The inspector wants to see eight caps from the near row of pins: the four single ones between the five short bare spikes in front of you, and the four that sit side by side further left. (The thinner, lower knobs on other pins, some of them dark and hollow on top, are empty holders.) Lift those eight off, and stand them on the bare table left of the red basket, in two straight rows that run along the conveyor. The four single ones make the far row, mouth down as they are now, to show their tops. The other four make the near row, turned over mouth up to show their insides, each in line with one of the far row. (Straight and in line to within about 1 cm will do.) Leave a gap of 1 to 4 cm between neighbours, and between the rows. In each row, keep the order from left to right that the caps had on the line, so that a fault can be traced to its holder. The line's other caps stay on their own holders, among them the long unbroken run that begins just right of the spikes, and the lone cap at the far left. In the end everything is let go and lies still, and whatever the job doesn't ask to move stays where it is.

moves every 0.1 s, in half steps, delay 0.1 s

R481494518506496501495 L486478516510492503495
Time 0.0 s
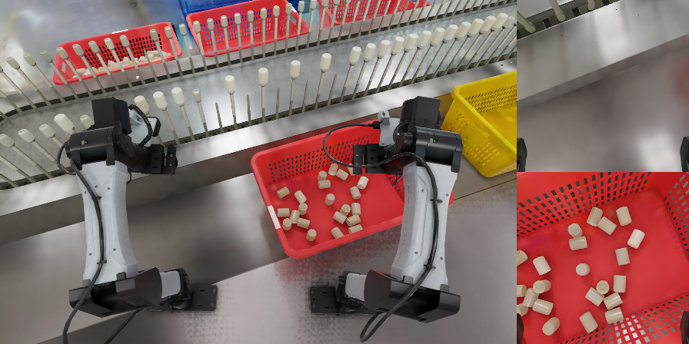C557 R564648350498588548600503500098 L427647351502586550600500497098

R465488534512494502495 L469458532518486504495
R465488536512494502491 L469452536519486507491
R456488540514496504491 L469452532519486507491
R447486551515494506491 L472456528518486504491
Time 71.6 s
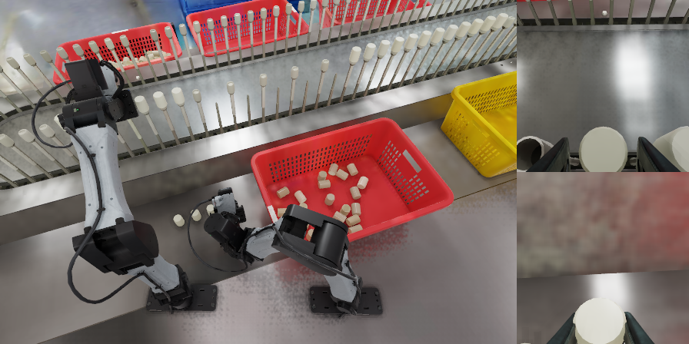C557 R463706355477531592596495526027 L401632388473559576594500533043

R520546487 L499518506
R520544487 L499516506
R520542485499502494500 L499516506
R520534485 L499516506
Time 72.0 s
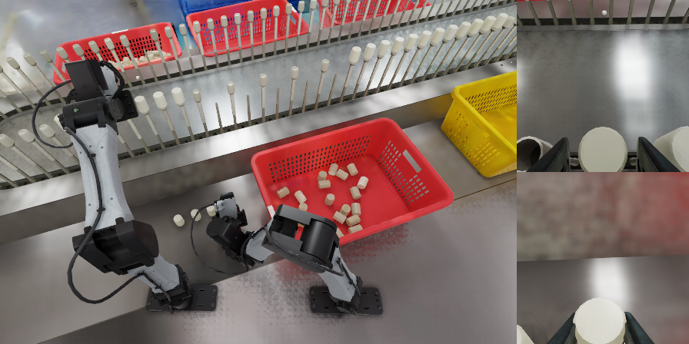C557 R464712355477531592596495526027 L401632388473559576594500533043

R518524486 L499516506
R512516489500502500500 L499516506
R507512493502502502500 L499516506
R501508494 L499516506
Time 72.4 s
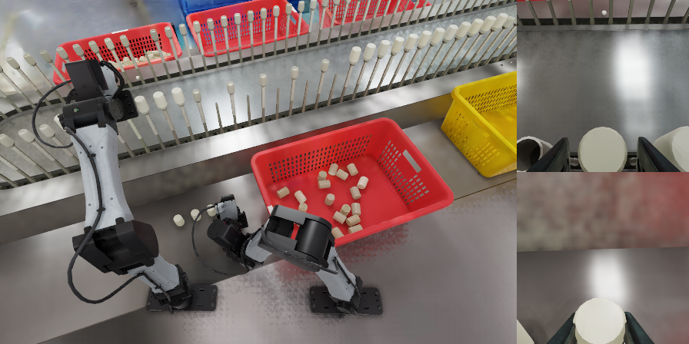C557 R464713355477531592596495526027 L401632388474559576594500533043

R499506496503502505500 L499514506
R499500496 L499512506
R499496496 L497508504
R501494494 L498504502
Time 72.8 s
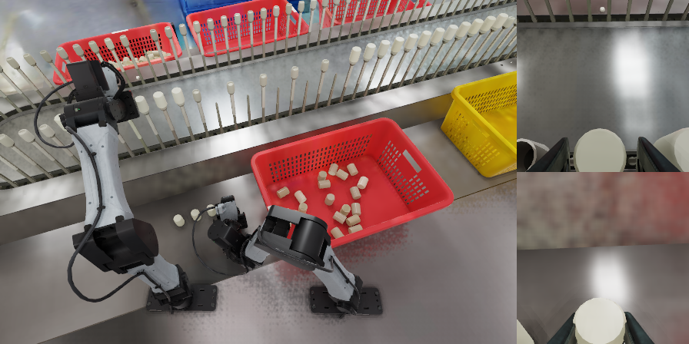C557 R464715355476531592596496526027 L401634389475560576595499532043

R501494494 L498504502
R501494494 L498504502
R501496494
R501494494
R501496494
R501496494
R501496494
R503494494
R501494494
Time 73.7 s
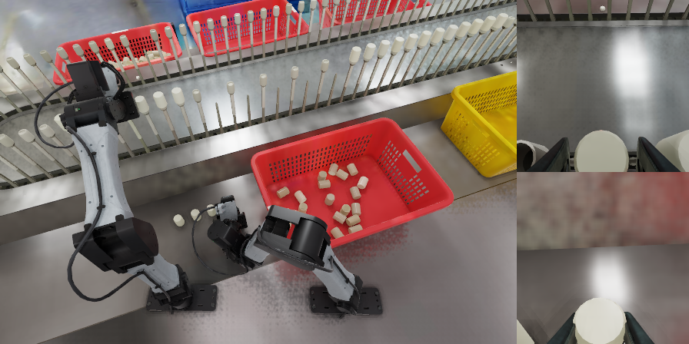C557 R463715355476530592597496526027 L401634389475560576595499532043

R503496494
R503496494
R503496496
R503496496
R503498496
R503498496
R503498496
R503498496
R503498496
R503498496
R505500497
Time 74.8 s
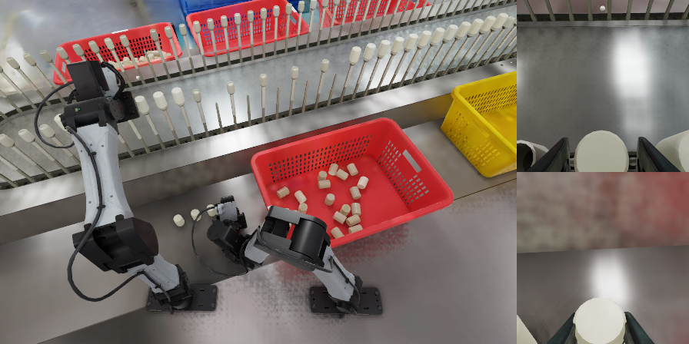C557 R463714355477529593597497525027 L401634389475560576595499532043

R505500497
R505500497
R505502497498500498515 L500500500500500500495
R504502499498500498515 L500500500500500500495
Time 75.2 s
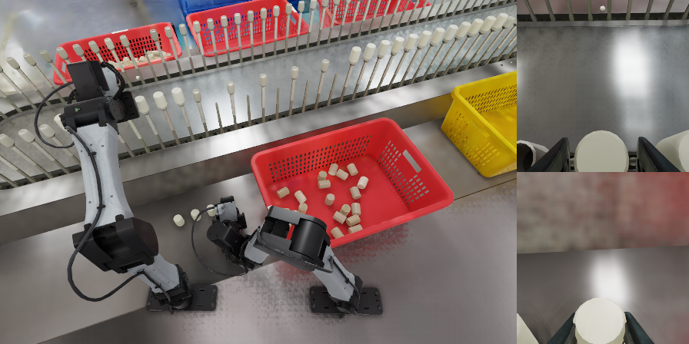C557 R463714355477529593597497525033 L401634389475560576595499532041

R504500499498500500509 L500500500500500500491
R504500499 L500500500500500500491
R504500499 L500500500500500500491
R504500499 L500500500500500500491
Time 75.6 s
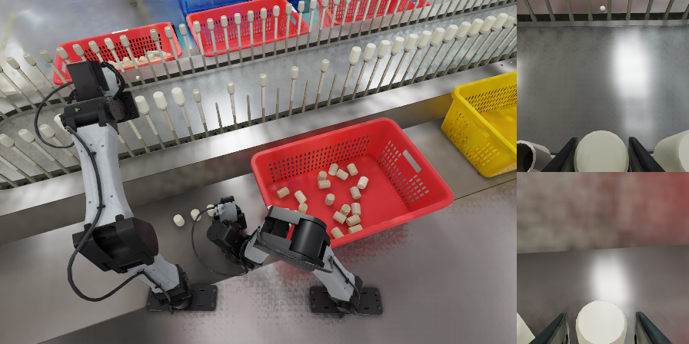C557 R463714355477529593597497525041 L401634389475560576595499532029

R504500499 L500500500500500500491
R504500499 L500500500500500500491
L500500500500500500495
L500500500500500500495
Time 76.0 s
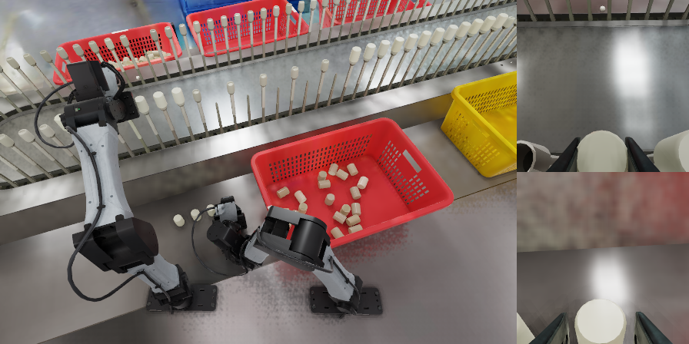C557 R463714355477530593597497525041 L401634389475560576595499532027

R500474500503500505500 L500500500500500500495
R496450499505500511500 L500500500500500500506
R496422501508500517500 L500480500504500501500
R496404501509500519500 L500460500506500501500
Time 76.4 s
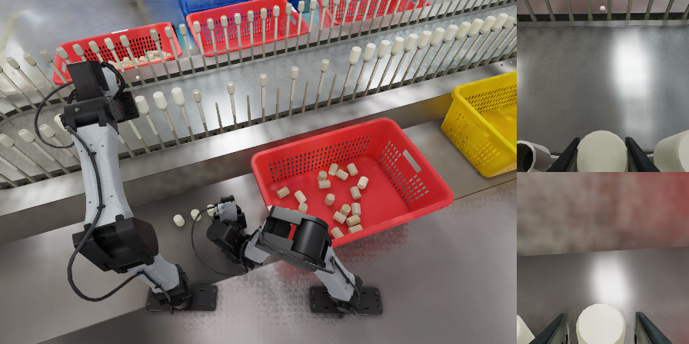C557 R463710355476528593597500525041 L401634389475560576595499532027

R506392499506500515500 L503438490512500504500
R515386496503500508500 L506418483519500507500
R515382496505496509524 L515420468522498501500
R510386497504492513524 L523420453525496495500
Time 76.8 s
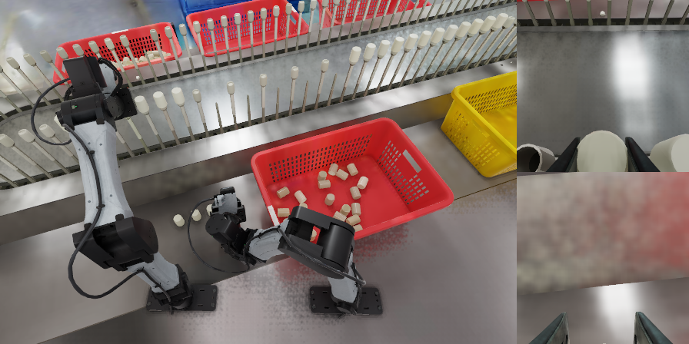C557 R464692354475524594597505525054 L401631389475559577595499532027

R506406499503490510511 L526418445527496492500
R494422499502478512500 L532440444521494477500
R484424502503468519500 L533468452515492462500
R479434503503460521500 L536494460509492449500
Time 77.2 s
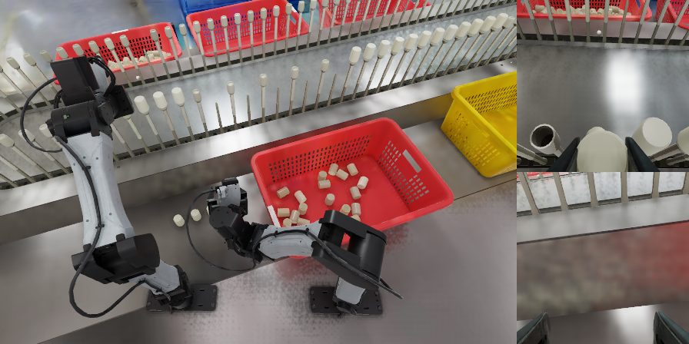C557 R464679354466521592594513532065 L404622381477552582593489534027

R476446499503456519500 L537500463510492445500
R473456494502452516500 L542494459510492443500
R469458490502450516500 L544488456510492443500
R469452488503450521500 L546486456512492441500
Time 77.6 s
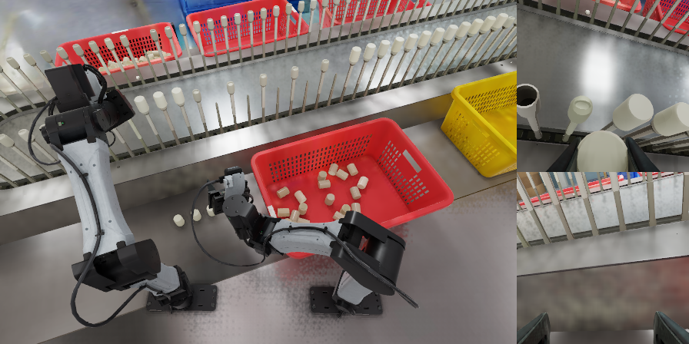C557 R461671355447516584584524548065 L408624377487556582585464538027

R468450485505450521500 L546488456512492441500
R470452486505450521500 L546490458510492441500
R470454484503448521500 L546490460510492441500
R472450482503448523500 L548490460508492441500
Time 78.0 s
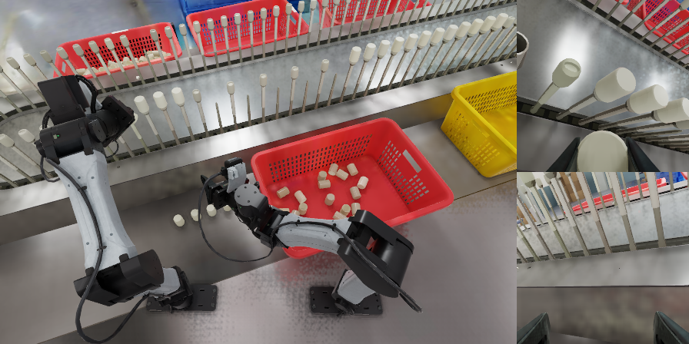C557 R458665355430508571569532565065 L412625372499555583570441540027

R470442480503448525500 L546490460508492441500
R470438480504448527500 L546488460510492443500
R468434482504448529500 L546486460510492443500
R468434485504448527500 L548488460510494441500
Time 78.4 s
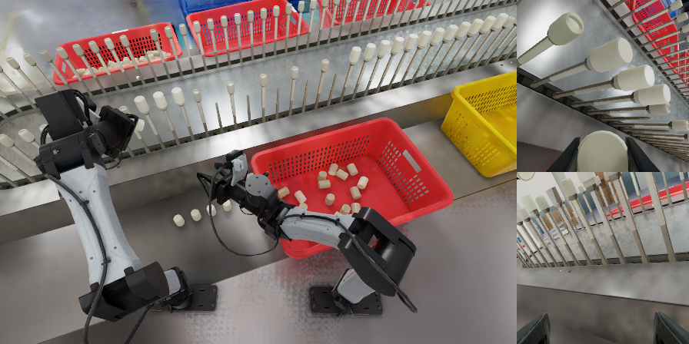C557 R455657354416496554548540578065 L417626366510552585548423542027

R465448487501448522500 L546488460508494441500
R468454485501448520500 L549484454508494441500
R472454484501448520500 L551478451512496443500
R476456485501448520500 L554472447513496447500
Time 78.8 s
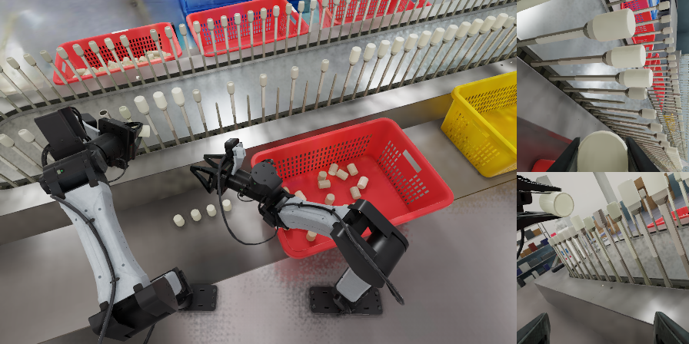C557 R451648353407483534524544587065 L422626361519544588523411539027

R478460485502450518500 L556474447513498447500
R480466485502450514500 L553476449511498449500
R482468485502450512500 L551482449509498447500
R486470488502452512500 L551484451509498449500
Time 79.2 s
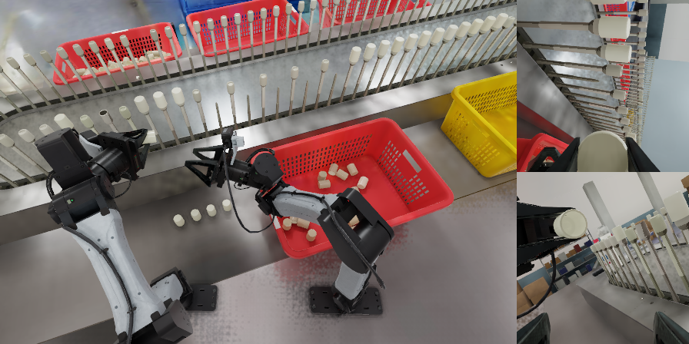C557 R448641352405471512498543590065 L428623353525531592502405532027

R487476490501456510500 L549486452507500450500
R491488495499466504500 L537490465503500460500
R492494499496478501500 L521498483498500467500
R492494501497486504500 L506512501492500473500
